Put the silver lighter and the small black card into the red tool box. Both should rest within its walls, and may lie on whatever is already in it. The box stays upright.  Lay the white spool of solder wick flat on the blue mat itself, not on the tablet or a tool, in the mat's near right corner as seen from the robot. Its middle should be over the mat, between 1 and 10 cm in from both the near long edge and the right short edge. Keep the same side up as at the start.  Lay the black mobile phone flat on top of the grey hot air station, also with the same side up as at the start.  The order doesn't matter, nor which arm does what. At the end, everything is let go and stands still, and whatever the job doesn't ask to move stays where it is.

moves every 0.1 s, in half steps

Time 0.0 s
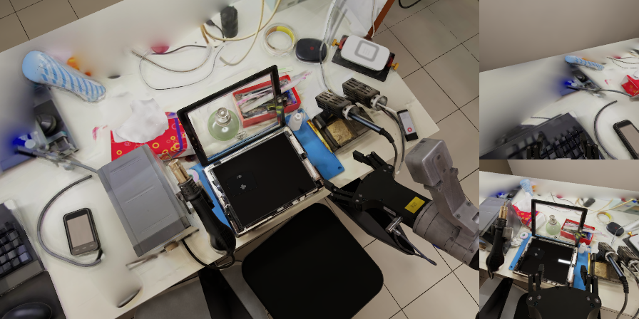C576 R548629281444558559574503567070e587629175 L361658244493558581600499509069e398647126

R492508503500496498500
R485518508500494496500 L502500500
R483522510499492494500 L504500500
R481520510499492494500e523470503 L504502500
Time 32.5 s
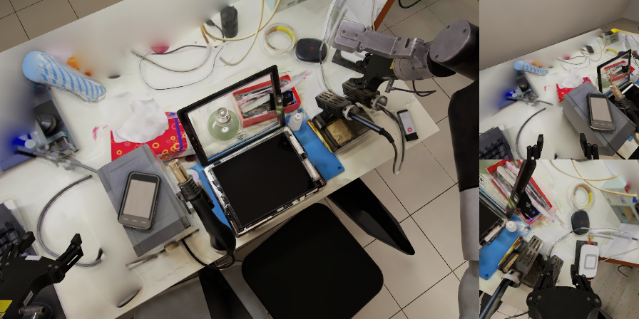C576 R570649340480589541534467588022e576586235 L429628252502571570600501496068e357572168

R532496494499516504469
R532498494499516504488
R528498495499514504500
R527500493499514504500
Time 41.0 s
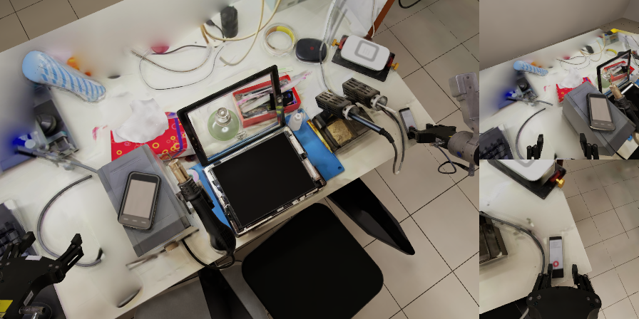C576 R621682319500585553599491514038e591594218 L429628252502571570600501496068e358569168

R503500490
R503500490498498502500
R503500490
R505500493
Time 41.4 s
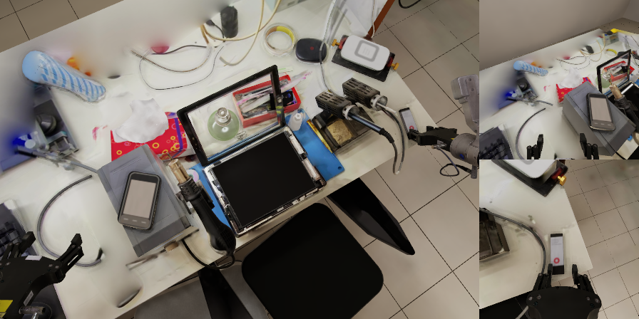C576 R621682318498585553599493515038e591594218 L429628252502571570600501496068e358569168

R503500496
hold
hold
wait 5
R496500500498502502500
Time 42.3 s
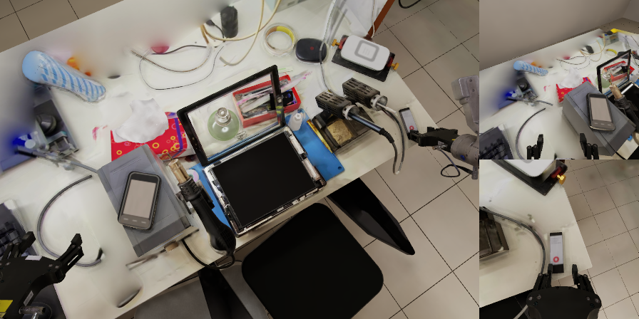C576 R621682317498585552599493515038e592594217 L429628252502571570600501496068e358569168

R492502501
R490502503500504502500
R488502501500504504500
R492500499
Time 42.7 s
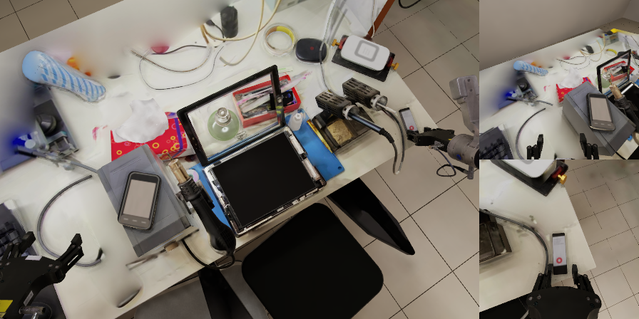C576 R619683317498585552599495513038e592594217 L429628252502571570600501496068e358569168

R498502500
R500506500
R500508500
R498508500
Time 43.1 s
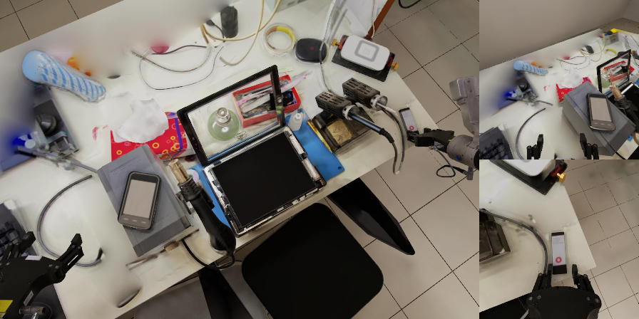C576 R620683317498585552599495513038e592594217 L429628252502571570600501496068e358569168

R496510500
R496510500
R498510500
R498508500
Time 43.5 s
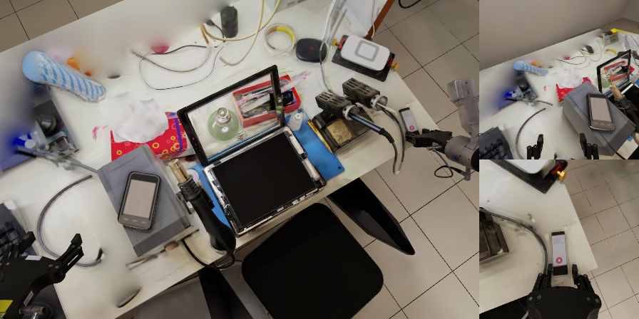C576 R619685317498585552599495513038e591595218 L429628252502571570600501496068e358569168

R498506500500500500474
R498504500500500500474
R498502500500500500484
R498502500500500500485
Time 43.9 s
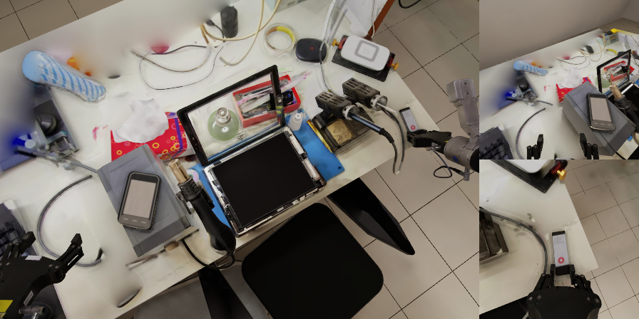C576 R619685317498585552599495512028e591595218 L429628252502571570600501496068e358569168

R498502500500500500485
R498502500500500500485
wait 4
R496478500
R494454503498498500490
R490432513500494498490
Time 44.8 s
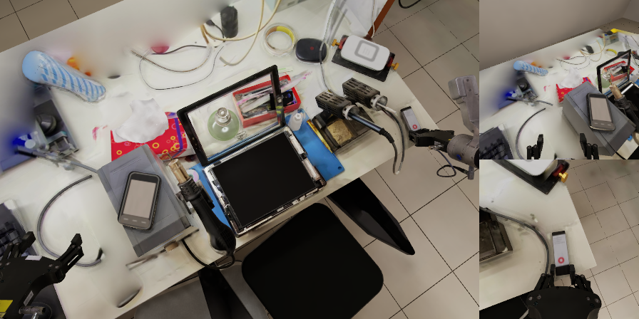C576 R619681317498586551599493514028e592593217 L429628252502571570600501496068e358569168

R482426520502490498490
R460414535502482498490
R447404545501474494490
R431406559503466494490
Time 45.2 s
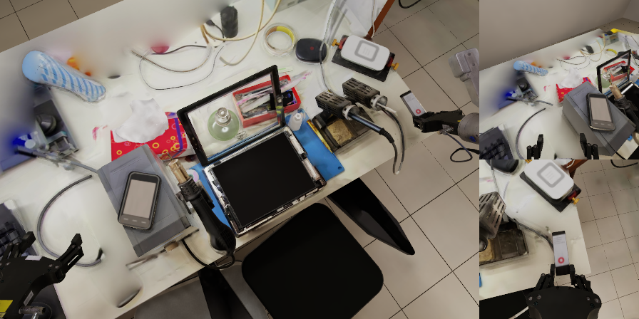C576 R611665322495587548595489530028e592589218 L429628252502571570600501496068e358569168

R421414562503464494490
R419424561505464491490
R422434556505464491490
R444458539503474494490
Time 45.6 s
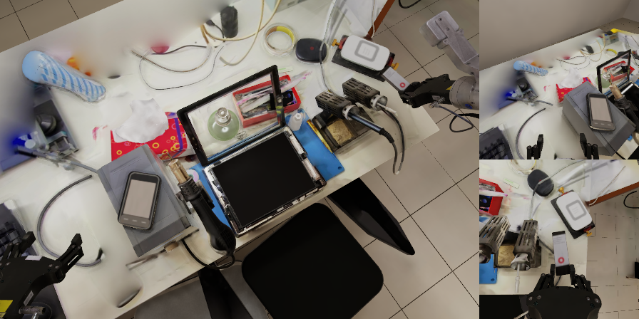C576 R597652333489587547583482553028e587587225 L429628252502571570600501496068e358569168

R463474525504486498490e484506518
R476484515502490498490e489508511
R471490514502488498490
R469490514502488498490
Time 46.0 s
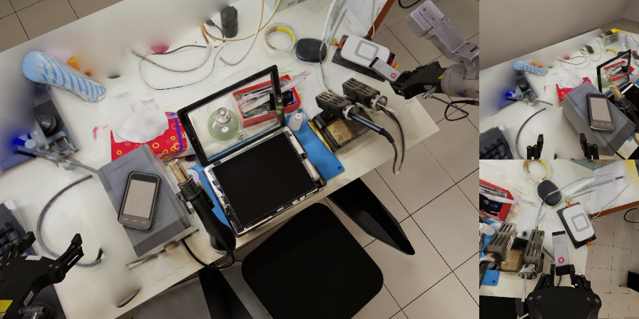C576 R591649336487587547577479560028e584588228 L429628252502571570600501496068e358569168

R471486514502488498490
R481490510502492498490
R481494510502492498490
R475496509502488498490
